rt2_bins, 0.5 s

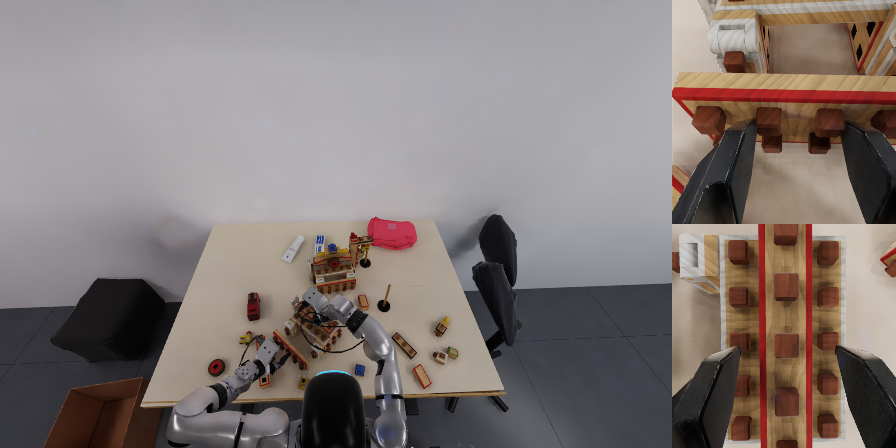R 348 61 128, 29 39 -87, 80 -60 0, 53. L 251 171 73, 69 -51 -52, -61 -79 -4, 45. Camera -61 -8 1004, 70 1 -72, 2 -100 1

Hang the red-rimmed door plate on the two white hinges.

0 128 128 128 128 128 128 88 134 121 121 123 127 133 255
